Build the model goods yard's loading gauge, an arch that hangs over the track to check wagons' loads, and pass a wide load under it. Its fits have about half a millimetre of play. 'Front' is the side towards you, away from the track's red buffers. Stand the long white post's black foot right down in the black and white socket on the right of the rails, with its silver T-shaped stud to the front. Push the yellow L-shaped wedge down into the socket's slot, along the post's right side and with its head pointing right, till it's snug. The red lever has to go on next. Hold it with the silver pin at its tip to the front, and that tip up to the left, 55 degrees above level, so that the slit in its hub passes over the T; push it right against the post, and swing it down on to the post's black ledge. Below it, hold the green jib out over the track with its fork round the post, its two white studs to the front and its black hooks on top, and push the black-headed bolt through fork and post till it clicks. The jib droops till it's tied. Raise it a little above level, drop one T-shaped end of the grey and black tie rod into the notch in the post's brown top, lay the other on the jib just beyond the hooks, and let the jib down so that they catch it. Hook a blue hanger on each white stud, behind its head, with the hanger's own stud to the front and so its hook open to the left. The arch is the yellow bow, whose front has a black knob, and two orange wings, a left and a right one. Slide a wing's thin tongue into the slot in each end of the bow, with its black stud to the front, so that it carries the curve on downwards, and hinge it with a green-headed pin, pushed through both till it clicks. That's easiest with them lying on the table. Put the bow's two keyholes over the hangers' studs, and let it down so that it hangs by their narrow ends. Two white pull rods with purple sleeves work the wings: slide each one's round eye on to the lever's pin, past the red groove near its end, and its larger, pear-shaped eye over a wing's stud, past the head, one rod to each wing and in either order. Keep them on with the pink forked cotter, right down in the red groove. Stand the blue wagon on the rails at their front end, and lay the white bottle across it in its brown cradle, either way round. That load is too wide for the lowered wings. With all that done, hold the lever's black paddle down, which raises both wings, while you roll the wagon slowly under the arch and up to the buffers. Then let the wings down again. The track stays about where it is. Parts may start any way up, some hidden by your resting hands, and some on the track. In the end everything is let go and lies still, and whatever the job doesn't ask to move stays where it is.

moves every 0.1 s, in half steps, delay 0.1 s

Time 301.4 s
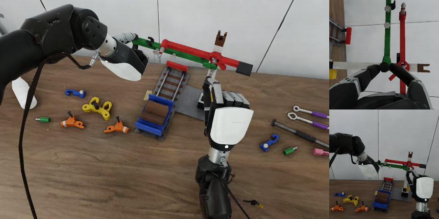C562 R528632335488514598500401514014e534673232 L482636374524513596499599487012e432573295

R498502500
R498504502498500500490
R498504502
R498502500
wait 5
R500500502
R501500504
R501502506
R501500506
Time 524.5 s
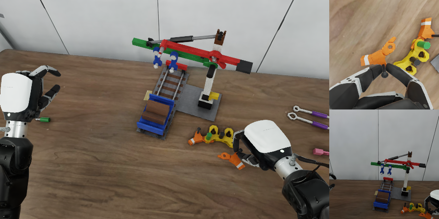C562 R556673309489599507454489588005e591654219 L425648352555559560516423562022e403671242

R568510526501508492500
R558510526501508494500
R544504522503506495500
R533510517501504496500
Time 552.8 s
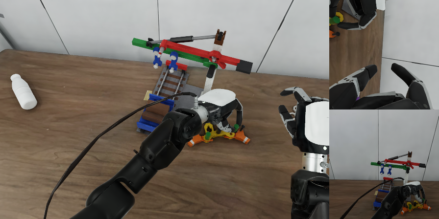C562 R577642330486559579499420560023e576665219 L552677328553570453571493570012e470647270

L496506501
L496504503
L496504503
L496504501
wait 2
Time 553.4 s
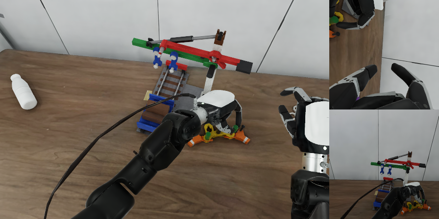C562 R577642330486559579499420560023e576665219 L552678327553570452571494570012e469648269

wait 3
L500500502
hold
L500502502
L500506502
L500506502
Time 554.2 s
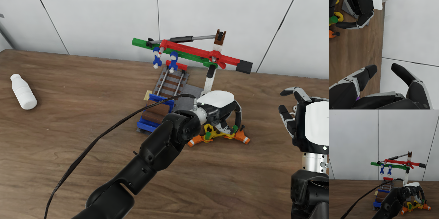C562 R577642330486559579499420560023e576665219 L552678327554570452571494570012e469648269

L500506502
L500504500
L498504498
L498506498498502498492
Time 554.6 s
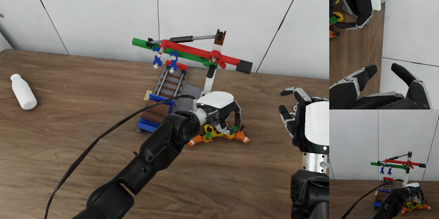C562 R577642330486559579499420560023e576665219 L552679327553570452571494570012e469648269

L498510498e489500508
L496510501
L494514503
L497512505
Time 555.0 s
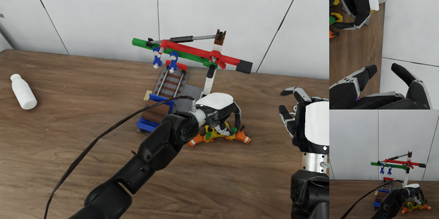C562 R577642330486559579499420560023e576665219 L552681327554569451572493570012e468648270

L498510502
L498510500
L498510500
L500510500
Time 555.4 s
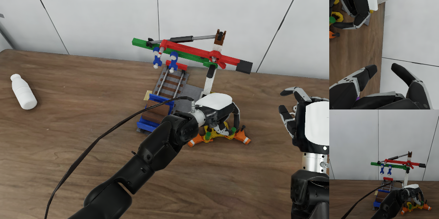C562 R577642330486559579499420560023e576665219 L552682327554569451571493570012e468648270

L498512500
L500512500
L500510500
L500510500
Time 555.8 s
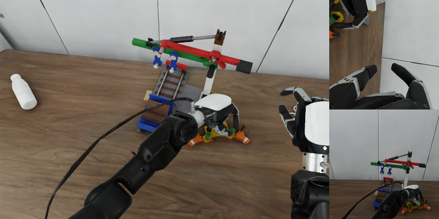C562 R577642330486559579499420560023e576665219 L551683328554569451571494570012e468648270

L500510500
L500512498
L500500500500500500492
hold
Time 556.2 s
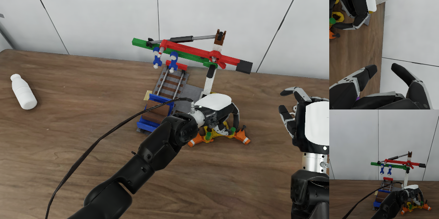C562 R577642330486559579499420560023e576665219 L552683328555569452571492570012e468648270

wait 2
L502504500
L502506500
L500506500
L498510498
L498510498
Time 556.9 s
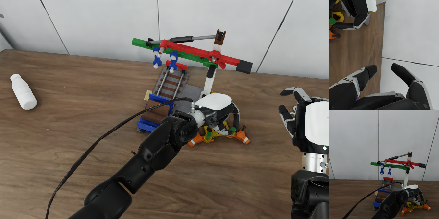C562 R577642330486559579499420560023e576665219 L552683328555569452571492570012e468648270

L498508498
L498508498
L498508498
L498508498
L498508498
L500506498
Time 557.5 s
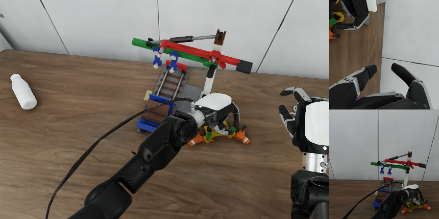C562 R577642330486559579499420560023e576665219 L552683329555569453571491570012e468648270

L500506498
L500500500
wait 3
L500498498500500500527
L500496498500500500527
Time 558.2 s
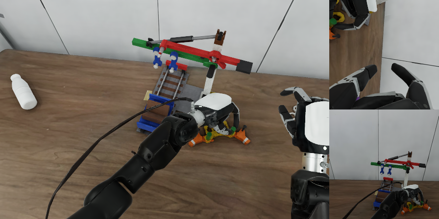C562 R577642330486559579499420560023e576665219 L552683329555568452571492570013e468648270

L500494498500500500517
L502488502504500497506
R498500500 L505478503
L503474504
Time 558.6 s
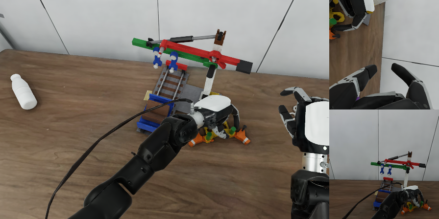C562 R577642330486559579499420560023e576666218 L551684327555568451571493570029e468648270

R486508486493498497500 L501462504
R474518471485498492500 L501452504
R458526460478498485505 L497450508e488494514
R451530455473498484505e486514474 L497450508e488492516
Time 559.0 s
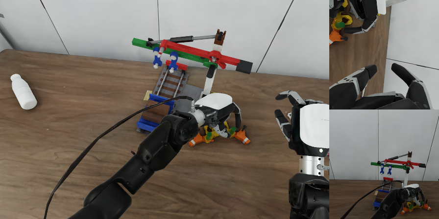C562 R573645326489568573495426567024e575666216 L551679327555567451571494570029e467649270

R446530461471496484500e476516489 L474456514512496498500
R445528472471498484500 L456454516517492493500
R451522485476498485500 L438456519519490493500
R452518493478496489500 L428466517519488493500
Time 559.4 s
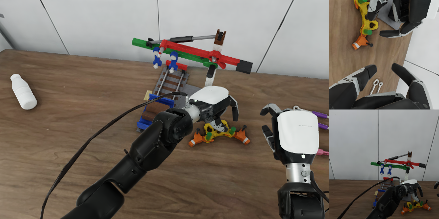C562 R564653320499583556486444582024e572668215 L544671329558570458568487572029e461652270

R460512500482496490500e466512531 L434468516519488493500e464542473
R462512501484496488500e456514533 L435466513517488491500e471540468
R460514502482498490500 L435462509515488490500
R462512501482498490500 L435462511517488491500
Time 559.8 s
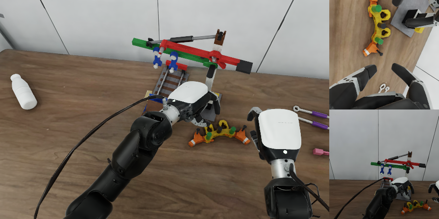C562 R559657320505589545482456588024e569669220 L533667332562572469562479575029e455659266

R460512504482496490500 L429464514517486491500
R458514506482496488500e472500542 L425466515513486492500e487528467
R461514508482496488500e468500541 L427468515511486494500e497524466
R458514516482496488500 L433464512509484491500
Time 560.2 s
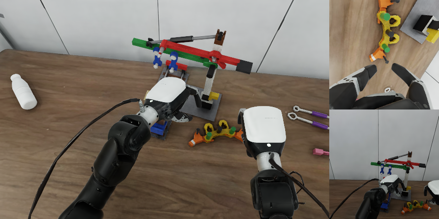C562 R552661320513594531478472593024e564669227 L517662336567572482553470579029e449664261

R463516524482496488500 L435462509509484491500
R463516526482496488500 L433464510509484495500
R470520527484496490500 L423468515508482497500e501510482
R471524526487496492500 L423466515507482495500e509508480
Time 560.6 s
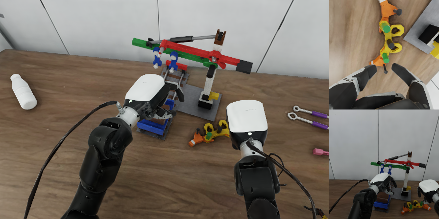C562 R547665323519596521476484596024e560667235 L507657337570570490545466582029e447667258

R477526524487498492500 L433464512507484491500
R482528517489498494500 L433464512509486495500
R488526512493498497500 L427466515512488498500
R493526507 L426468517512486500500e492502499
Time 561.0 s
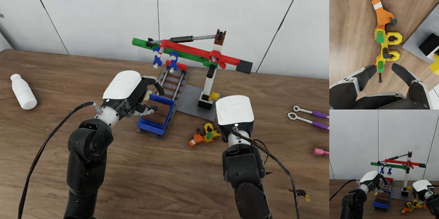C562 R544671327524596512474494596024e557666240 L492652339573568500535462586029e446668256

R495514505 L424470519514490502500e488502500
R496506503 L428470520518494501500
L430472520521496503500
L423476523523496507500
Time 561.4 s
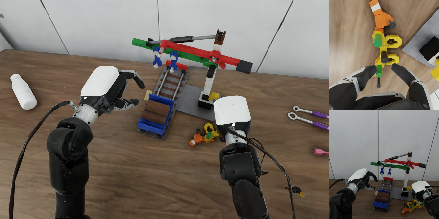C562 R543673328524596512474494596024e557666240 L479649343572569509532456584029e440669256

L421474524523500509500
L423478523523500509500
L421480526523498509500
L421482526523500509500
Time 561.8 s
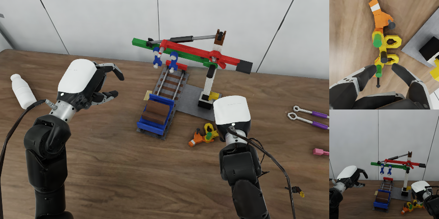C562 R543673328524596513474494596024e557666240 L467646347569570517535447577029e431669257

L425480523523500507500
L422484521523496507500
L422486517523494505500
L431488514519496503500e430492488
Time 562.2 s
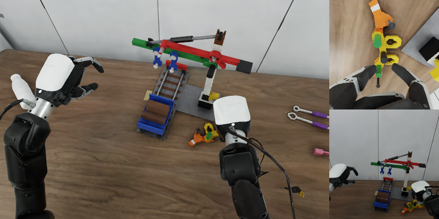C562 R543673328524596513474494596025e556666240 L452643352566569529536437568029e418669256

L430496508518490501500e434498475
Re490504499 L428504502518484501500
Re488504500 L445510498512486500500
L455512494510484501500
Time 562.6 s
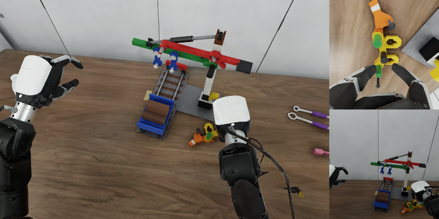C562 R543673328524596513473494596025e556666240 L440643353564565541531430564029e410669252

L459506494512484498500e477508467
L464504491512484496500e475506467
L473506492508488499500
L485502492506494499500
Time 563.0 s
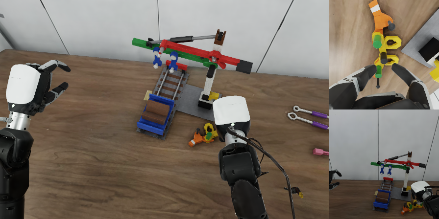C562 R543673328524596513474494596025e555667239 L431646353559562552522426563029e408671247

L487496496506494499500
L487494496506494501500
L487494496508494499500
L487494496508494499500
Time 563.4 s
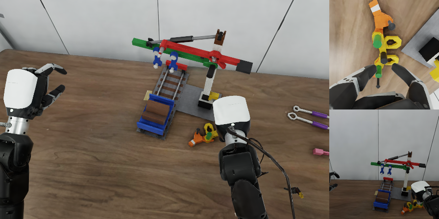C562 R543673328524596513474494596025e555667239 L429647352557561555520425563029e407672244

L487496496506494499500e492502489
L487496496506494499500e490500489
L493494497504496499500
L498492498
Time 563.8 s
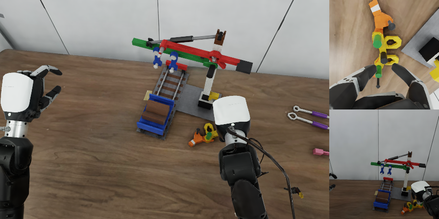C562 R543673328524596513474494596025e555667239 L426648352556559558516423562029e407672243

L500488498
L502486498
L502488498
L502486498
L502490500
L500492500
L500494500
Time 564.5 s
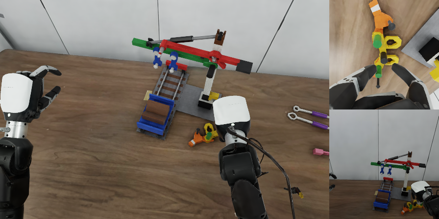C562 R543673328524596513474494596025e555667239 L426648352555559559516423562029e407672242

L500496500
hold
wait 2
R500510500
R500520500500502498500
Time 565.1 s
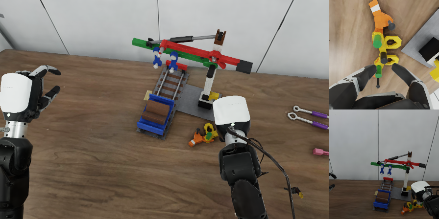C562 R543673328524596513474494596025e555667239 L426647352555559559516423561029e407672242

R502532498
R500536498
R502532498
R502528498
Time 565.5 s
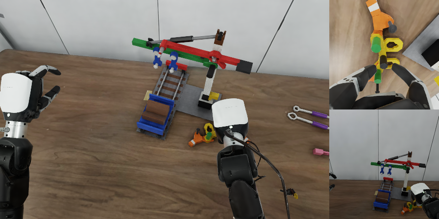C562 R543677329525596513474494596025e554668237 L426647352555559559516423561029e407672242

R500522498
R498518498
R500510498498502500489
R500504498498502500489
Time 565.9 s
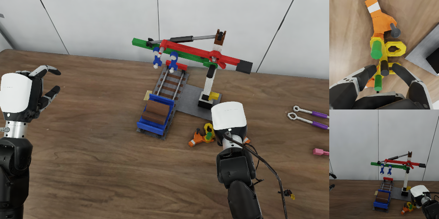C562 R543681328526596512474495596024e554669236 L426647352555559559516423561030e407672242

R500500500500500500481
R500502500500500500485
R500502500500500500492
R500502498498500500492
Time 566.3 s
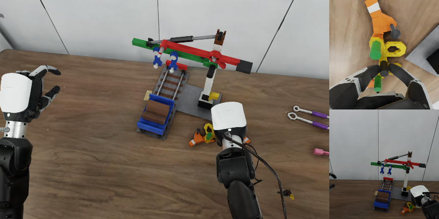C562 R543681328526596512474495596013e554669236 L426647352555559559516423561030e407672242

R500502498500500500492
R500500500
R498492500
R498482498
R499466494
R499448492
R497440494
R499442494
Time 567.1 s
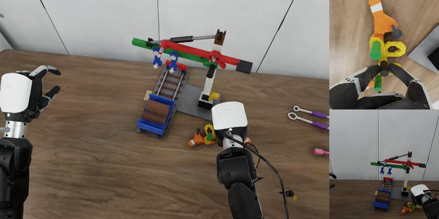C562 R543676326525596510475496597013e554668237 L426647352555559559516423561030e407672242

R500460498
R502478502e493498507
R502490502e492500503
R500494502
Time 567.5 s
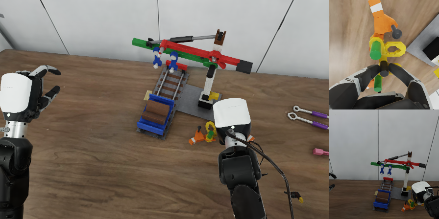C562 R543671326525596511474495597013e555667239 L426647352555559559516423561030e407672242

R500494500
R502494500
R502496500
hold
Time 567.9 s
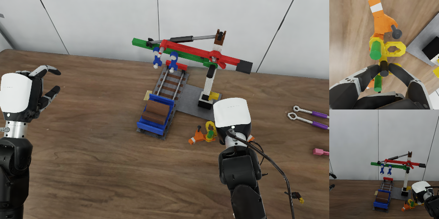C562 R543671325525596512474495597013e554667239 L426647352555559559516423561030e407672242

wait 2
R493502491502492498492
R485504480504484497492
R477506469504474497492
R476508463503470495492
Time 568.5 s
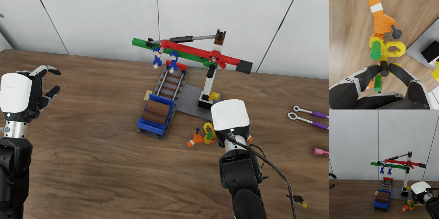C562 R540671323525596515468493594013e556668237 L426647352555559559516423561030e407672242

R478508461503468495492
R478508459503466495492
R482508458501468496492e566484470
R487510464497472496492e572476480
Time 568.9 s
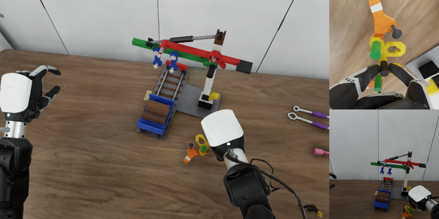C562 R534672316522595523447492584013e563668230 L426647352555559559516423561030e407672242

R497508478497482494492
R500510488499490496492
R495510491500490500492
R492514489498490502492e531486491
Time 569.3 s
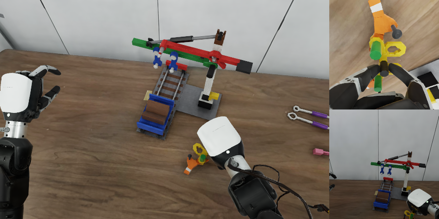C562 R533673312521595524437494578013e571666228 L426647352555559559516423561030e407672242

R497516492498492500492e534484495
R503516495
R504516499
R502516502
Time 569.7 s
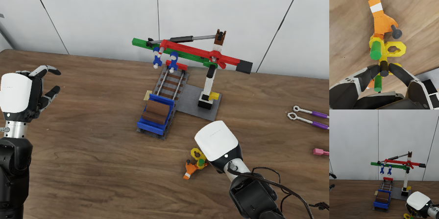C562 R531676311520595525433495574013e575664226 L426647352555559559516423561030e407672242

R502514502
R502510500
R500504500
hold
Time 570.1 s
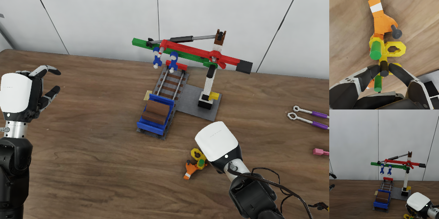C562 R532678311520595524433495574013e575664226 L426647352555559559516423561030e407672242

hold
R500506502
R500512502502502500492
R500516500
R498518498
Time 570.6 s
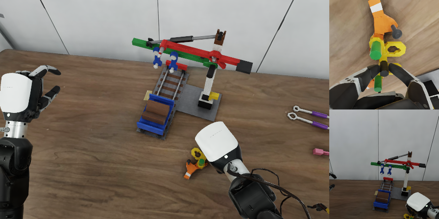C562 R532679311521595525433495574013e575664225 L426647352555559559516423561030e407672242

R496512499e508496499
R498510500e510494501
R502510500
R502508502
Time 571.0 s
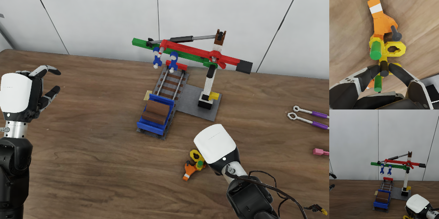C562 R531681311520595525434494575013e575665224 L426647352555559559516423561030e407672242

R504512499
R500500500500500500492
R500500500
hold
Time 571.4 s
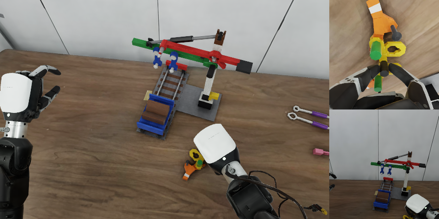C562 R531681311519595526433493574013e575664224 L426647352555559559516423561030e407672242

hold
R500502498500500500527
R500502498500500500527
R500502498498500500516
R498500500500500500505
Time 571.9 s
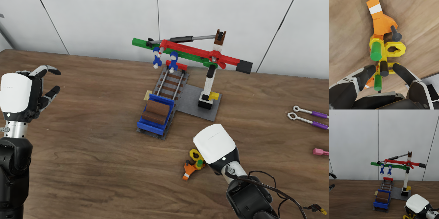C562 R531681311520595526433493574028e575664224 L426647352555559559516423561030e407672242

R498494498
R495486495
R491472491
R489460492500498502500
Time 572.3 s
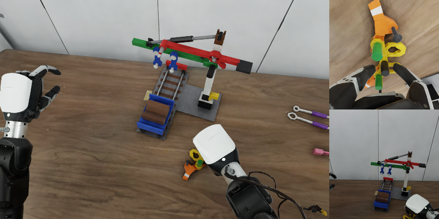C562 R531680310520595525433494574029e575664224 L426647352555559559516423561030e407672242

R487454492
R493452495
R496468499
R498484502
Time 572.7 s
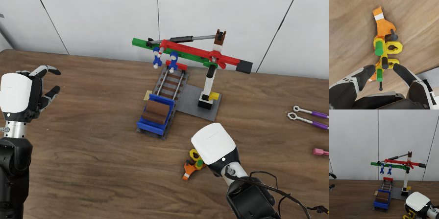C562 R529672308519595526433493574029e576663227 L426647352555559559516423561030e407672242

R500496502
hold
hold
R515488508503504508500 L522504485501506506500
R531480516508506515500 L542508468499512510500
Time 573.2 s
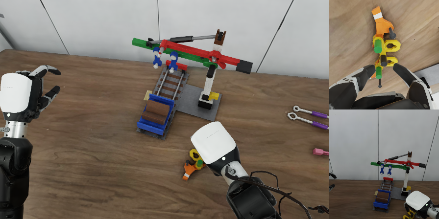C562 R529671309517595526433492573029e577663227 L426647351555559559517423561030e406672241

R548472521513510518500 L556512455496518515500
R553478521511510521500 L560514451496520517500
R549480519511510519500 L554512454498518514500
R549482519510510517500 L554514456496518515496
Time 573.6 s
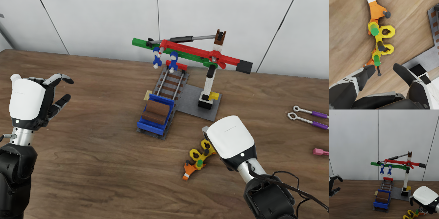C562 R536666312506594533438478575029e580662223 L436648344556564553529425559030e405673238

R547480517513510518500 L558516455496518517500e476494485
R547480517512512516500 L558512457496518517500e474492490
R547482517513512518500 L561514461496520517500
R547480517513512520500 L564514465496520517500
